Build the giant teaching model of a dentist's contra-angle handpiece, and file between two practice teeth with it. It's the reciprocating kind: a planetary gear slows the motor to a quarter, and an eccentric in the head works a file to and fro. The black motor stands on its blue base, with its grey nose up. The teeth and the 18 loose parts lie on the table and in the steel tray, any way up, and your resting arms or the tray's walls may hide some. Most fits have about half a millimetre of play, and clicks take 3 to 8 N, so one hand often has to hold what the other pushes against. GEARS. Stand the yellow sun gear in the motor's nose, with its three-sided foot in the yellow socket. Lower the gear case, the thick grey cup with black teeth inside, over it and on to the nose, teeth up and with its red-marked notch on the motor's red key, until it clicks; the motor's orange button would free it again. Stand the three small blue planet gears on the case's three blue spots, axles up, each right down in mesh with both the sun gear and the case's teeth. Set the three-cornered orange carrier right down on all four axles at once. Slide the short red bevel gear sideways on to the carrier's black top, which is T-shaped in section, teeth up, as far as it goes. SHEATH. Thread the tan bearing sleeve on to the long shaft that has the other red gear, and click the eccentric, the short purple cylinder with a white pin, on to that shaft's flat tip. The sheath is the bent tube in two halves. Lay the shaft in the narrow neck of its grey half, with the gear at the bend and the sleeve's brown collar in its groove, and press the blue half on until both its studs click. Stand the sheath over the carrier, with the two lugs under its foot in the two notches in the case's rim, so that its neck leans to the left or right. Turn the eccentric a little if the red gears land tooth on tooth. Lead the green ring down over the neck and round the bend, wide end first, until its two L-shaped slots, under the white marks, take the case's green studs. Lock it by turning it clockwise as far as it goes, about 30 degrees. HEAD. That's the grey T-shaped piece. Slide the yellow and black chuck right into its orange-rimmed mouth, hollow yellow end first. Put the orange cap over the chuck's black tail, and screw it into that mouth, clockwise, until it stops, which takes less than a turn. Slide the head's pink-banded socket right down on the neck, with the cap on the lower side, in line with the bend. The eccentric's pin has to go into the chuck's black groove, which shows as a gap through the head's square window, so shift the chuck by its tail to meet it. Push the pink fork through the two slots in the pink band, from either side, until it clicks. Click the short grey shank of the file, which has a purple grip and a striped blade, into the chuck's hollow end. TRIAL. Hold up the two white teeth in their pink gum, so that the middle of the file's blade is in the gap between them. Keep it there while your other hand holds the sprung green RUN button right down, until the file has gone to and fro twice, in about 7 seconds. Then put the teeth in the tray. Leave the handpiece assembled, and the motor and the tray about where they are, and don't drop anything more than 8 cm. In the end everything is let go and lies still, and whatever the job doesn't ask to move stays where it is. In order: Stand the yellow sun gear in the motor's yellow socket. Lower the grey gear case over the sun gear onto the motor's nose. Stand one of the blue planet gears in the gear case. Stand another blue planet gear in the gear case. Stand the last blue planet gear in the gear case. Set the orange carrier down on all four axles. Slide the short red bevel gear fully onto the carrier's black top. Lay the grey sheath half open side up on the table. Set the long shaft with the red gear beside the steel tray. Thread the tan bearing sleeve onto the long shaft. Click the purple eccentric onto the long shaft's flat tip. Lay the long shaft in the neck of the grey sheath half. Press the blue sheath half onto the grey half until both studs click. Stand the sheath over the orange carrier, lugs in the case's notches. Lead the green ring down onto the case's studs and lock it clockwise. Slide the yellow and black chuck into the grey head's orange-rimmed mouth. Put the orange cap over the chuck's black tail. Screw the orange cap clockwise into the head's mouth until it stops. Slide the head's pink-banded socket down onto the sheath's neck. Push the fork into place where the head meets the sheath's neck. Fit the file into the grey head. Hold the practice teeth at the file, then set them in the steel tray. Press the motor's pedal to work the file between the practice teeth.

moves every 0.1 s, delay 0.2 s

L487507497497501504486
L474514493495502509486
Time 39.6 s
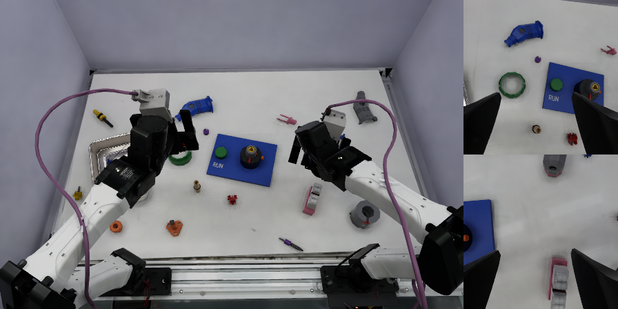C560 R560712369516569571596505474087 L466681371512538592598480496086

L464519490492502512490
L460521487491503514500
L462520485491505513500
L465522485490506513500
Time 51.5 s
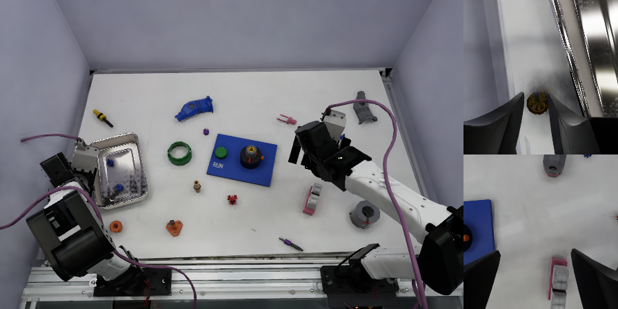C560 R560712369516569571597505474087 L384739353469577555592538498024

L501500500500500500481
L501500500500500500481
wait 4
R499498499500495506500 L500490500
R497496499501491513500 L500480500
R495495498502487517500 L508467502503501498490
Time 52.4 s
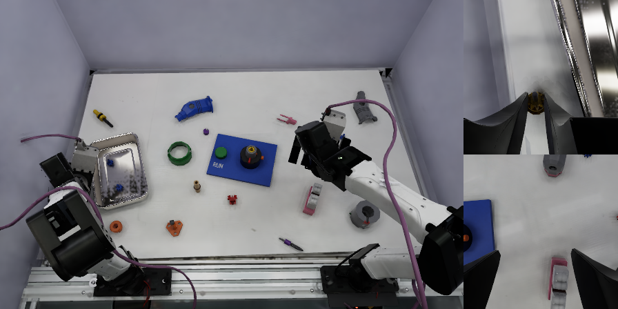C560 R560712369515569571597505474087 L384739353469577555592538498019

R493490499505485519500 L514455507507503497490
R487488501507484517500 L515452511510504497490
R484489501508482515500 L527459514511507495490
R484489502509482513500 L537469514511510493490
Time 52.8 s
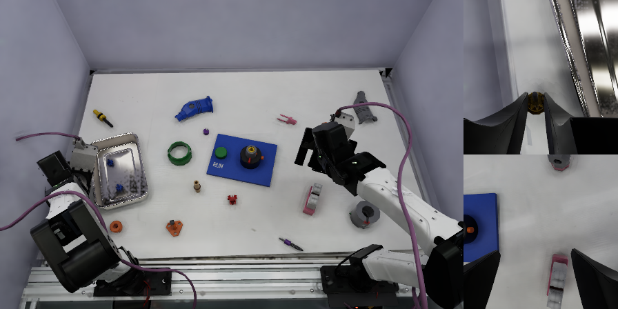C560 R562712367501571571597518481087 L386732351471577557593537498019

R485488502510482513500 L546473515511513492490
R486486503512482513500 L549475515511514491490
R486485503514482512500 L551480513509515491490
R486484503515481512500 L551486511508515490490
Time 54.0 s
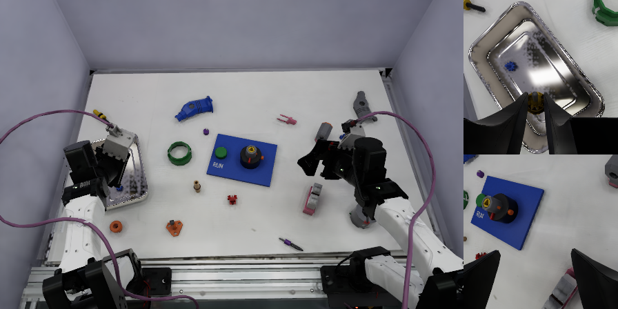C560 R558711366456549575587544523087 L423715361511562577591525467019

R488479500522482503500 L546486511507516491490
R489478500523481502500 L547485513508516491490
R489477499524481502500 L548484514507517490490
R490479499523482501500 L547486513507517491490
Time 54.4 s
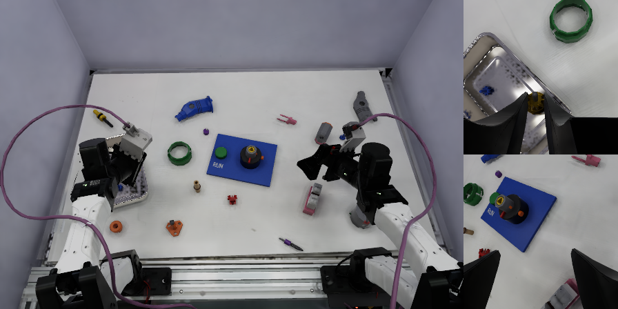C560 R557710366444537574581544539087 L436714363528559576586519453019

R489483498522481500500 L548486513506517490490
R490484497522481499500 L549483515507517490490
R491485497521482499500 L548481515507517490490
R491485495522482499500 L549479516507517490490
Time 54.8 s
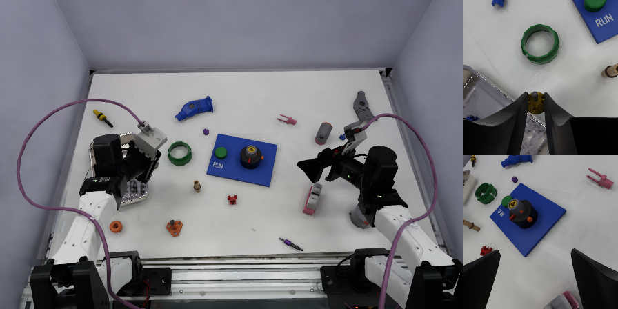C560 R555707366434525571574538555087 L449713365544554571579515440019

R491484495522482498500 L550475518508517490490
R492485494522482498500 L551471519509517490490
R492485494521483497500 L553470520509517489490
R493487494520484497500 L553470519509517489490
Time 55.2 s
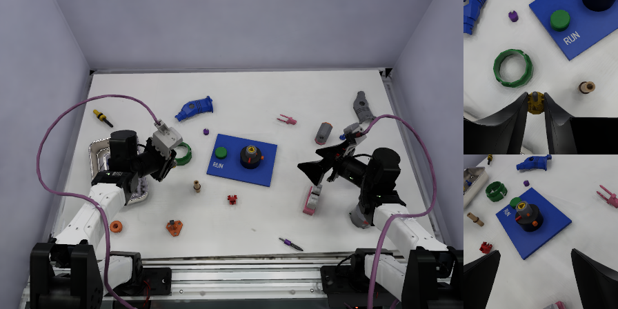C560 R554706366426515565566530568087 L462714367559551563569509428019

R493488493519485497500 L554471519508517488490
R494490493517486497500 L554471519508518488490
R495492493515488497500 L555471518508518488490
R495492493514488497500 L555472517508518488490
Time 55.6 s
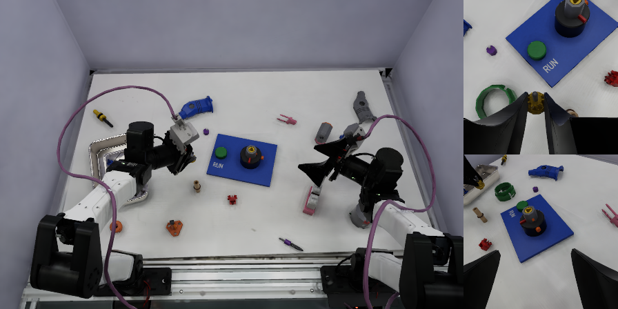C560 R553704366419508558558519579087 L476713371572545553557505418019

R496493494513490497500 L556472515507518488490
R496494494512490497500 L556473515507517487490
R497494495511491497500 L555474514506517488490
R497495495511492497500 L555475513506517488490
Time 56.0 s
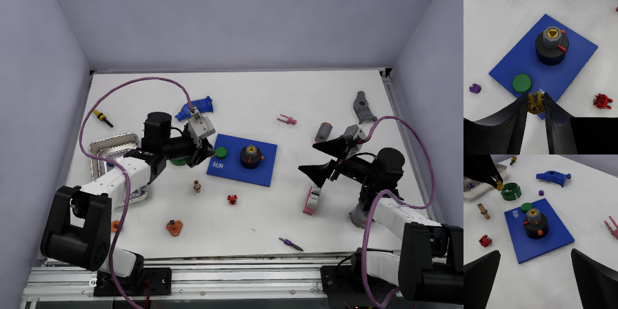C560 R553703366415504552552511585087 L490711374583538541544503410019

R498495496510492497500 L555476512505517488490
R498494496509493498500 L541477509505513489490
R498495497507495498500 L537479507504512490490
R498494497506496498500 L534480506504512490490
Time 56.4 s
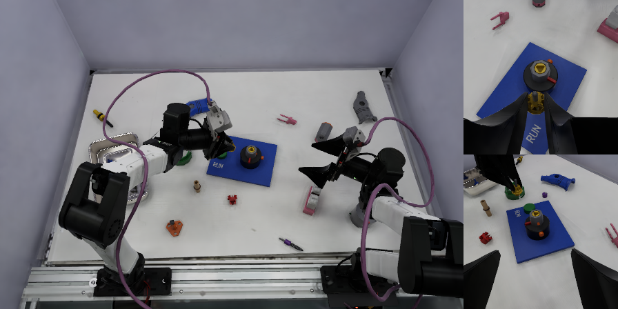C560 R552703365412503547547506588087 L505710378591531529530500405019

R499495498505497499500 L529480507505510492490
R499495498505497499500 L527483505504510492490
R499495498504498499500 L524486503503509493490
R499497499503498499500 L521489505504508492490
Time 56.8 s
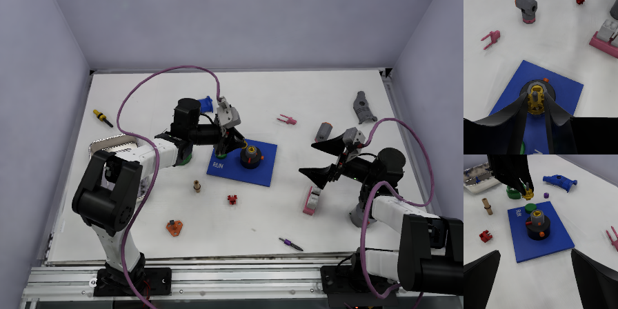C560 R552703364411502545545503589087 L512709380594526521522499403019

R500498500 L518494505504507493490
R500498501 L513493503503506494490
R501498501 L510493502504504495490
R501498502 L509493502504504496490
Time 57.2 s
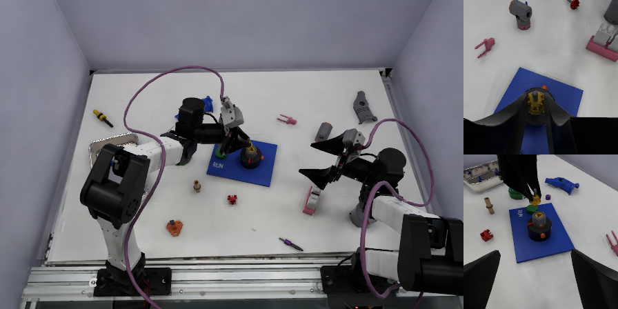C560 R552702364410501543543500590087 L515711381596522517518498402019

R501498502 L508495503504503496490
R500498502 L507500501502503497490
R500500501 L507502501502502497490
L506502500502502498490
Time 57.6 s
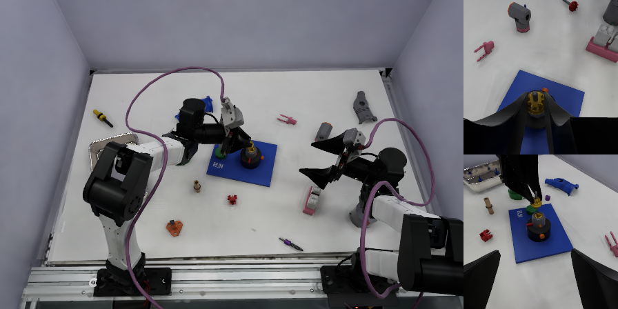C560 R552701364410501543543499590087 L516711381597520516516499401019

L506501499502502498490
L505501498
L505501498
L505501497
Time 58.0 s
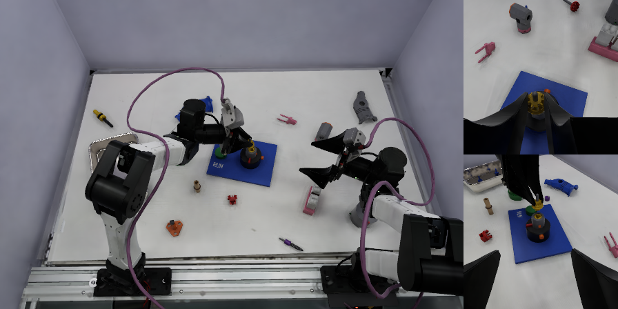C560 R552701364410501543543499590087 L517712382597519516516500401019

L505501497
L505501497
L504501497
L503500497
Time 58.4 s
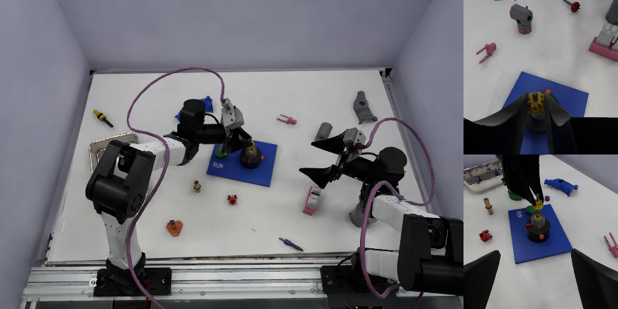C560 R552701364410501543543499590087 L517712382597519516516501401019

L502499498
hold
hold
hold
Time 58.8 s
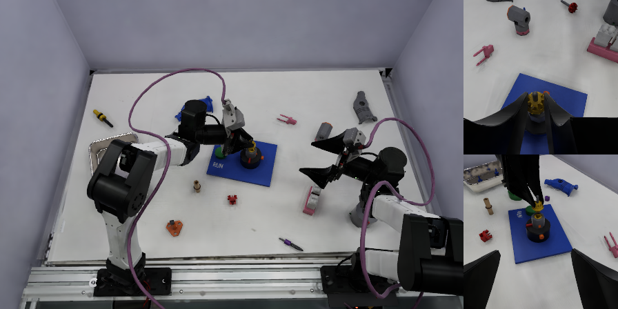C560 R552701364410501543543499590087 L518712382597518514514501401019

hold
L501495500500492501490
L502490500499484503490
L502487501500476503490
L500477507503471503490
L496472513505467501490
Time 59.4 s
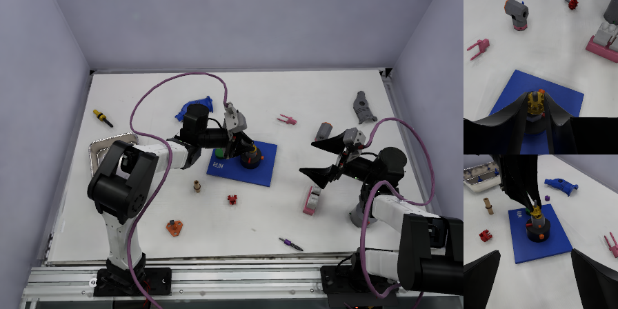C560 R552701364410501543543499590087 L519715379596521518519497402019

L493475518505465500490
L491479519504466499490
L491481519504467498490
L490480519505470496490
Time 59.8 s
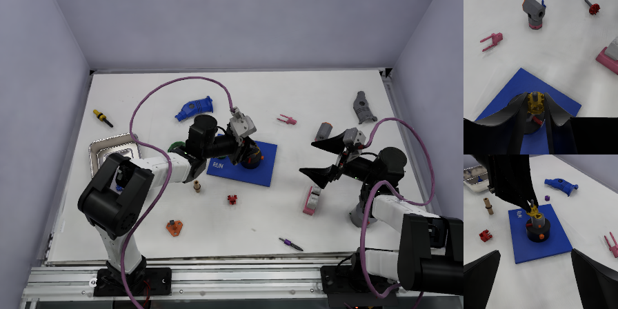C560 R552701364410501543543499590087 L521712377588525540541499409019

L489478517505472495490
L489476516506476494490
L489474515506479494490
L490477514506482494490
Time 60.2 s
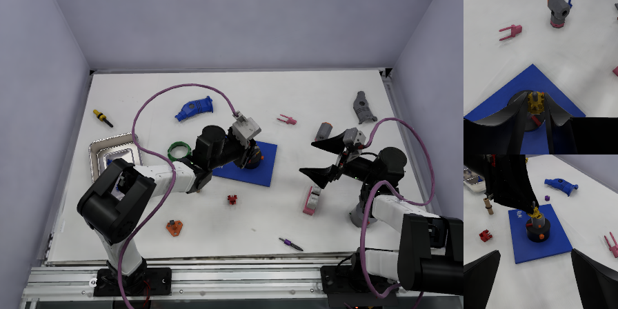C560 R552701364410501543543499590087 L520713379577526558560500420019

L491481512506485495490
L492486511506488495490
L492489510505491496490
L493492510505493496490
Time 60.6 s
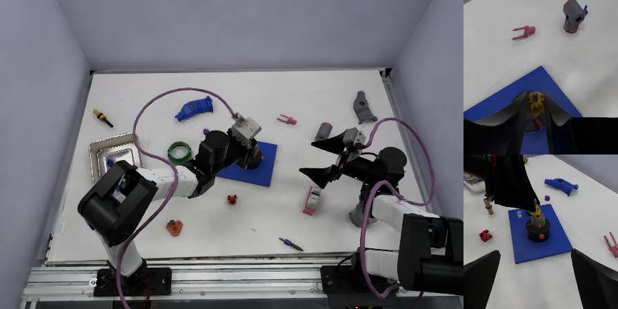C560 R552701364410501543543499590087 L520713380570524567569500428019

L494495509504494497490
L494499509504495498490
L494502509503495499490
L494500509503495499490
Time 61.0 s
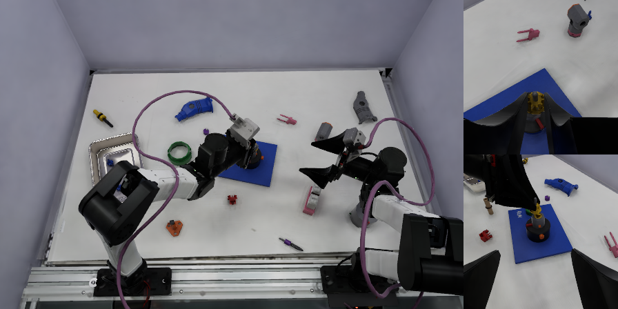C560 R552701364410501543543499590087 L519713380568522570571500430019

L494496509503495498490
L494493509504495498490
L494492509504495498490
L494493508503495499490
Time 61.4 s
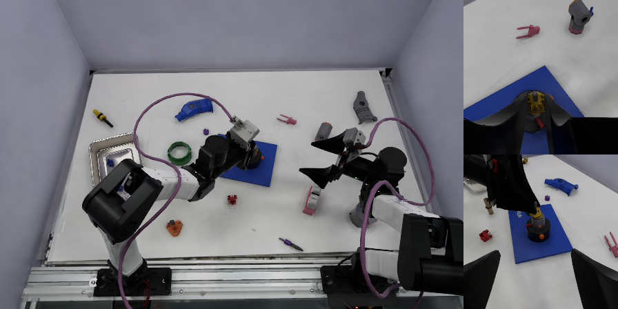C560 R552701364410501543543499590087 L519715380568522570571500430019

L494494508503495499490
L495495507502496499490
L496496506502497499490
L497498504
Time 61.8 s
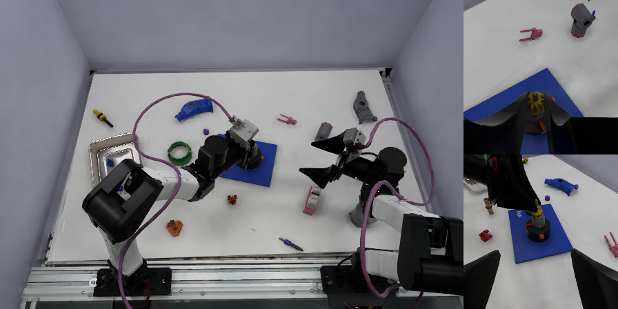C560 R552701364410501543543499590087 L519714381567520572573500432019

L497499502
hold
hold
hold
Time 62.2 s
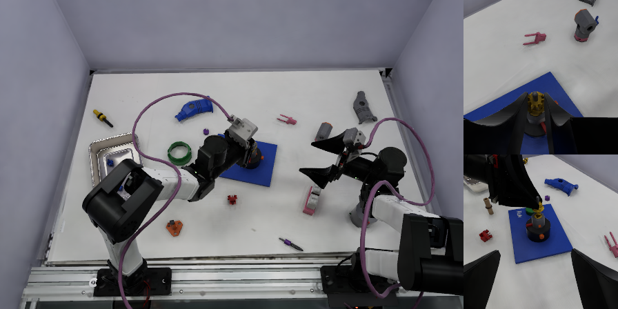C560 R552701364410501543543499590087 L518713382566518573574501433019

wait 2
L500503500
L500505500
L500507501
L500508501
L500505501
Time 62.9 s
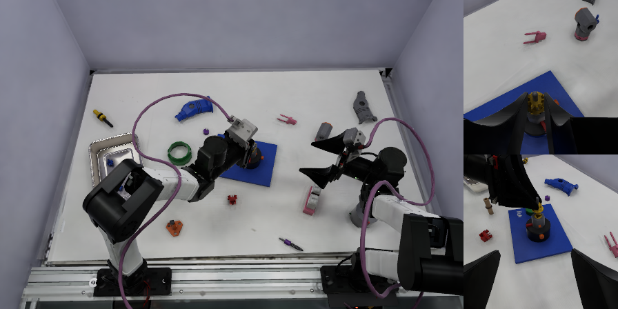C560 R552701364410501543543499590087 L518713382566518573574501433019

hold
hold
hold
hold
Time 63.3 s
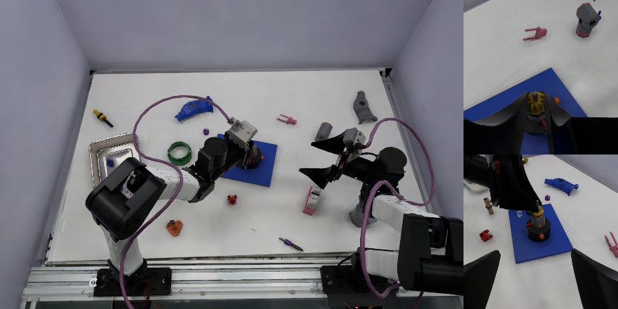C560 R552702364410501543543500590087 L518715382565519573574501433019

hold
hold
hold
hold
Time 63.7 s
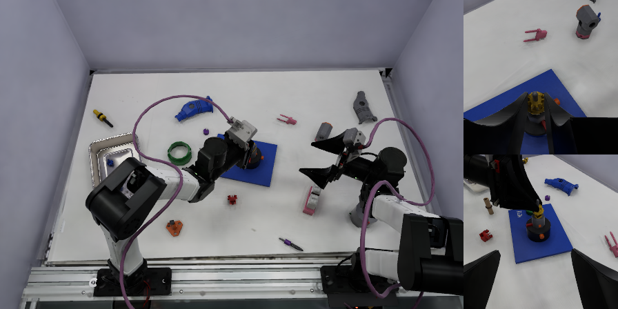C560 R552702364410501543543500590087 L518715382566518573574501433019

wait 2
L501500499500498500490
L502500498500496500490
L502501498500495500490
L501501498499495500490
L503503497499497500490
L503504497
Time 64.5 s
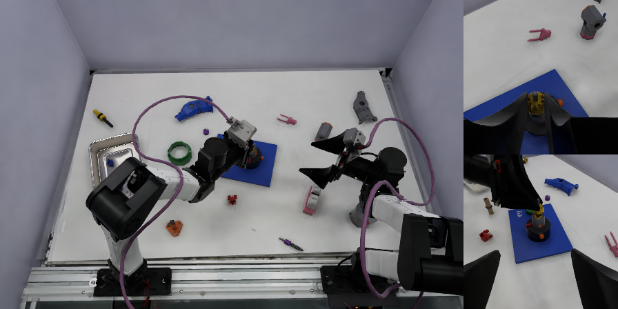C560 R552702364410501543543500590087 L517715383563518576577501436019

L504505496
L504505496
L504504495
L504504495
